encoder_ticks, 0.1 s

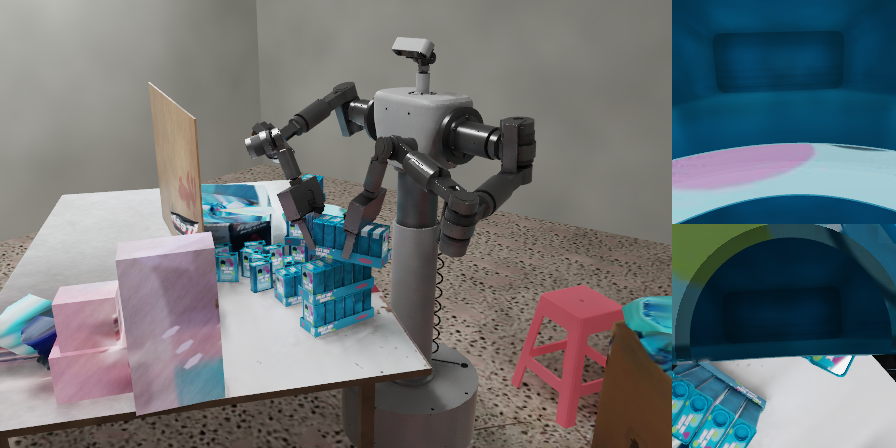R joints -20 104 42 -53 66 102 -64, 447 79 269, -21 33 -92, 86 52 -1, 88. L joints 6 68 -13 -120 -82 88 -38, 389 172 261, 11 -25 -96, -86 -51 3, 88. Camera 1334 1479 922, -53 -78 -34, -83 56 0
1824,3232,2527,1447,2795,3212,1314,88,2112,2827,1904,686,1112,3049,1617,88

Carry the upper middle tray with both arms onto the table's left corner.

1819,3237,2529,1443,2791,3203,1339,84,2121,2805,1894,684,1105,3042,1664,47
